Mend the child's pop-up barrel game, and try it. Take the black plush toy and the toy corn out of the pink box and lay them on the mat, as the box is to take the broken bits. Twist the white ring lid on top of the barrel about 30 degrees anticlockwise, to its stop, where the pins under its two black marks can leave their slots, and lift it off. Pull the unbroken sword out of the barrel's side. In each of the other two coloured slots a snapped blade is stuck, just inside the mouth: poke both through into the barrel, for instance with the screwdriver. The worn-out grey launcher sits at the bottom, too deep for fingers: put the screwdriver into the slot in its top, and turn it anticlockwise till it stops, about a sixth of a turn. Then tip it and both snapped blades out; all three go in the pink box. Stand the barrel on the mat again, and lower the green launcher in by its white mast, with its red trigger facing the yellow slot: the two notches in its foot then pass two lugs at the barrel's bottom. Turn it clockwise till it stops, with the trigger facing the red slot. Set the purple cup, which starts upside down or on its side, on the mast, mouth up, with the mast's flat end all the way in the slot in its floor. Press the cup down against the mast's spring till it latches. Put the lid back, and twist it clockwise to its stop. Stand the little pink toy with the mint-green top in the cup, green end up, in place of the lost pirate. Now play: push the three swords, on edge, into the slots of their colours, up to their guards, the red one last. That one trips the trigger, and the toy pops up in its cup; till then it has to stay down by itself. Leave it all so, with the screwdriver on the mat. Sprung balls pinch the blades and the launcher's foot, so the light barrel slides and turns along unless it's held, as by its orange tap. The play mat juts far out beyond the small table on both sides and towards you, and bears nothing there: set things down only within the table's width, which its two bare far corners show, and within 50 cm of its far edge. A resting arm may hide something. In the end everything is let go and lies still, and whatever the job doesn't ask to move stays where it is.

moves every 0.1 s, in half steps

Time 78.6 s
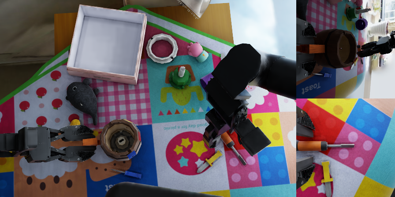C577 R547780289515597478417500444042e592670281 L460765284587548509511500401016e387688210

R502498502500500500460
R500498502500500500460
R500498504500500500468
R500498502500500500482
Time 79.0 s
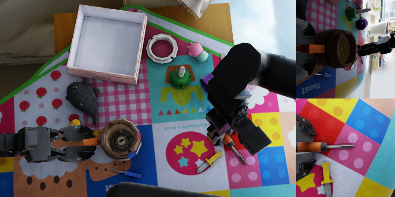C577 R547780289515596478417500444020e592669281 L460765284587548509511500401016e387688210

R500500500500500500482
R500500500500500500482
hold
R496472498502500502490
R494444498502498504490
R474426495509494513490
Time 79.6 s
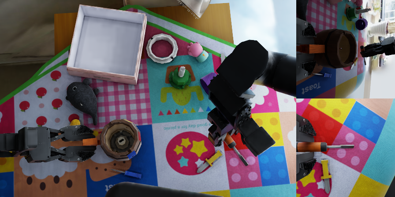C577 R547773289513597480417499444020e596666280 L460765284587548509511500401016e387688210

R454418490517490523490
R441418479520488529490
R439422481522486531490
R437426481520486531490
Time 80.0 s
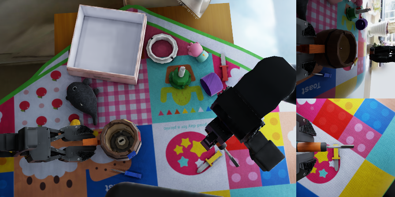C577 R536757285495600494423492436020e608660273 L460765284587548509511500401016e387688210

R437430481520486531490
R439434483520486531490
R441438481520486531490
R441444485520488529490e530504464
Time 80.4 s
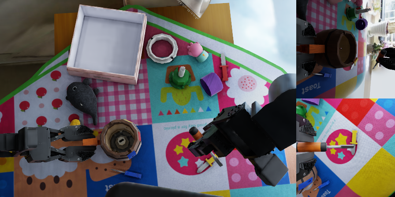C577 R526746283476597506431488429020e615657267 L460765284587548509511500401016e387688210

R439446485520488529490e526506465
R439452489518486531490
R441454489518486531490
R444460491520488529490
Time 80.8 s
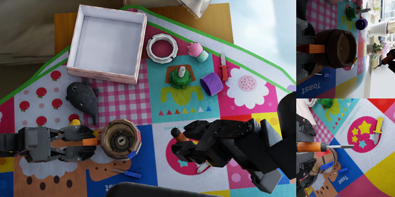C577 R514736282455588517441485421020e620658260 L460765284587548509511500401016e387688210

R442462491518488529490
R442468491518488529490
R442472495518488529490
R444480493516488529490
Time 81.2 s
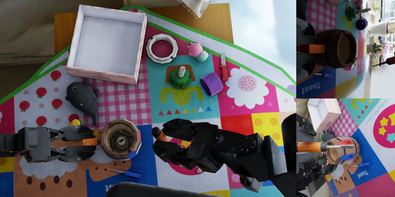C577 R500728282434570526453488412020e622660255 L460765284587548509511500401016e387688210

R446484495516488529490
R448490497516488529490
R448494501516488529490
R446500503516488529490
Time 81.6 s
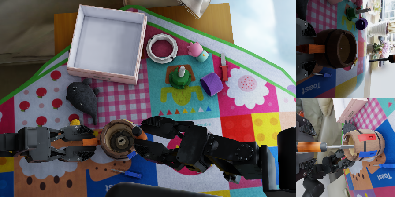C577 R488724283418550527465493407020e621666253 L460765284587548509511500401016e387688210

R446504507517488527490e480554493
R447516511515488527490e472562495
R449518517516490529490
R469542514511494519490
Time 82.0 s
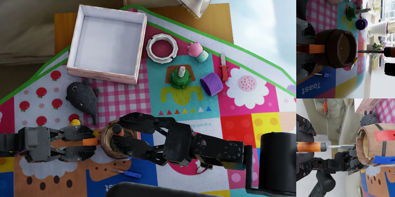C577 R477725286407528524474499403020e616677253 L460765284587548509511500401016e387688210

R488560505504498506490
R498546504
R498534500
R500532500
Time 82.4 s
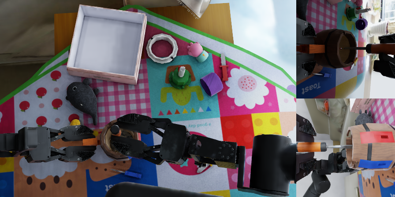C577 R475732287407527524475500403020e612682253 L460765284587548509511500401016e387688210

R502536496
R502528498
R500520498
R500518498
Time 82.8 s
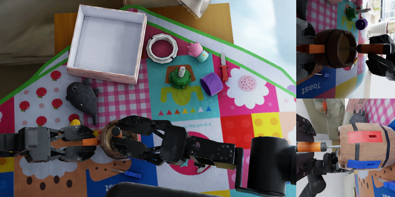C577 R476738287407527524475500403020e611684252 L460765284587548509511500401016e387688210

R500518498
R500518498
R500516498
R500514496
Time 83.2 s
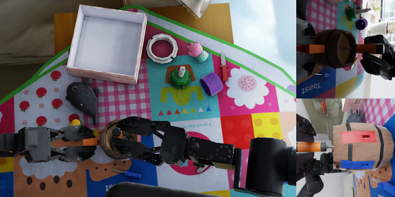C577 R476741287407527524474500403020e610685252 L460765284587548509511500401016e387688210

R500508496
R500504498
hold
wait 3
R500506498
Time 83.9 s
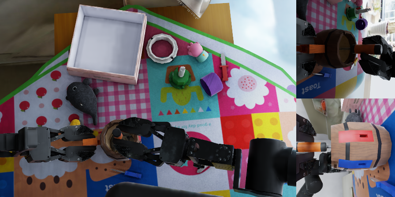C577 R476742286407527524475499403020e609686252 L460765284587548509511500401016e387688210

R502512500
R502516500
R502512500500502500490
R500512500
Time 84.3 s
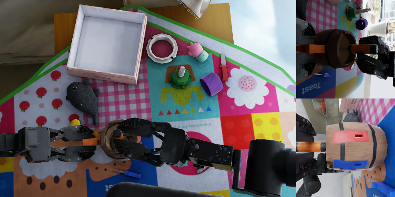C577 R476744286407527525474499403020e609687251 L460765284587548509511500401016e387688210

R500514500
R502516500
R502514500
R504512500
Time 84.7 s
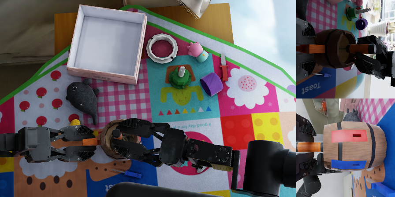C577 R475745286406525525474499403020e608688251 L460765284587548509511500401016e387688210

R500500500500500500490
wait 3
R506496500
R510490499
R506492498
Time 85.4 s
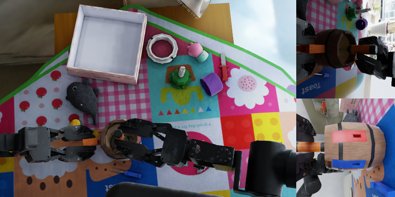C577 R476745286407526525474499403020e609687251 L460765284587548509511500401016e387688210

R500494500
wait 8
R500500502
R500502504
R500506504
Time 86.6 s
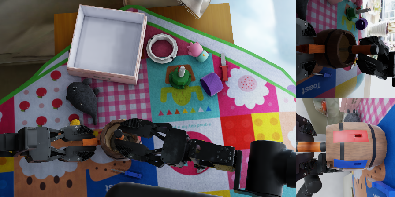C577 R476744286407526525474499403020e609687251 L460765284587548509511500401016e387688210

R500510504
R498512502
R500516500
R500512498
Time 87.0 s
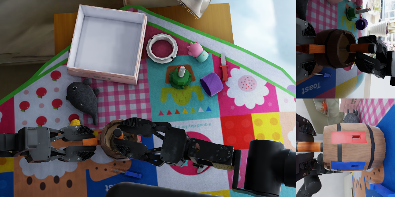C577 R476745287406525525474499403020e608688251 L460765284587548509511500401016e387688210

R500500500
R500500500500500500490
R498496500
hold
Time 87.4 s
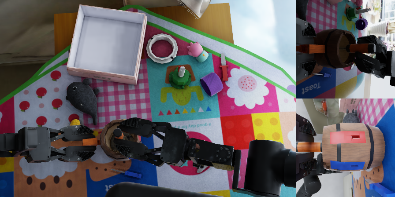C577 R476745287406525525474499403020e608688251 L460765284587548509511500401016e387688210

hold
hold
R500502498
R500506498
R500508498
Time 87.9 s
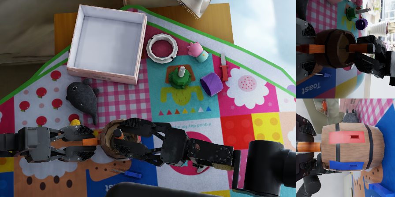C577 R476746287406525525474499403020e608688251 L460765284587548509511500401016e387688210

R500508498
R500506498
R500504498
hold
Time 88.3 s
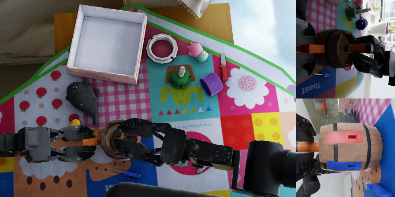C577 R476747287406525525474500403020e607689251 L460765284587548509511500401016e387688210

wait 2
R500500500500514500490
R500500500500526500490
R500500496498532500490
R500500498498536500490
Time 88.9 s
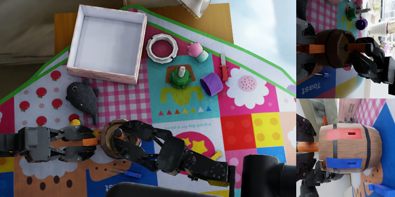C577 R476747287413525542456500410020e607691247 L460765284587548509511500401016e387688210

R500500496500536500490
R500500496500536500490
R500500498498528502490
R498500498498520502490
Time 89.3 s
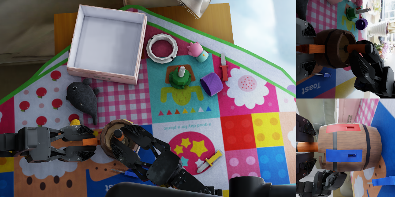C577 R476747287424525560438499421020e604696243 L460765284587548509511500401016e387688210

R500476500500500500490
R498454496500482500490
R500422504502482500490
R498402506502490500490
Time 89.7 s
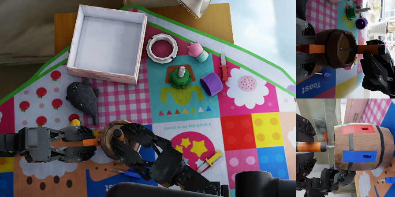C577 R477738286421526555443499418020e609691244 L460765283587548509510500401016e387688210

R520404505502492502490e546452498
R544418502502494502490e557442485
R564458503
R566480500
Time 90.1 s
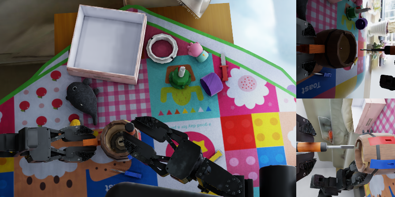C577 R486725287419525552446499416020e618680242 L460765284587548509510500401016e387688210

R570496500
R564498499
R554500499
R544502498
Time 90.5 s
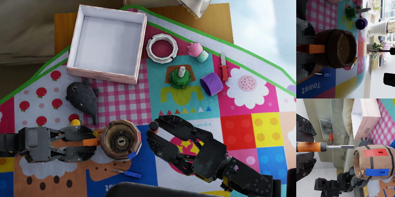C577 R498724287418524553446499416020e625670238 L460765284587548509510500401016e387688210

R536504498
R528504497
R518504499
R516502499
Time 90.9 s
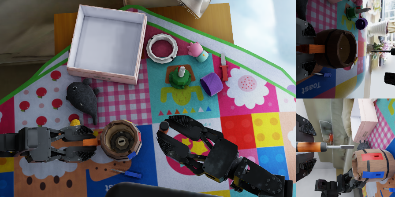C577 R503724287419524553446500416020e627666236 L460765284587548509510500401016e387688210

R516502499
R516504499
R516504499
R516502499
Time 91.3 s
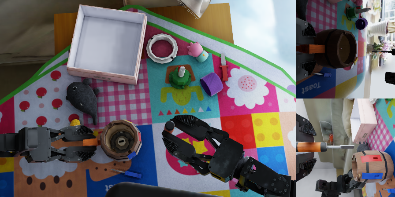C577 R506724288418524553446500416020e628664236 L460765284587548509510500401016e387688210

R516502499
R510502497
R504504498
hold
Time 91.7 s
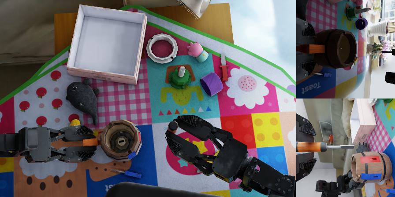C577 R507724287419525553446500416020e629663235 L460765284587548509510500401016e386687209

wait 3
L502472504498498496490
L504446508496494494490
L513440523493486486490
L522450535489478477490
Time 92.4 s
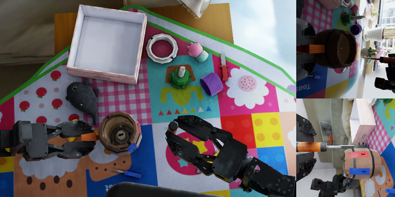C577 R508724287419525553446499416020e629663235 L461758287589543514519494402016e385685208

L526466537487476475490
L528470538487476473490
L526472537485476473490
L524476539485474473490
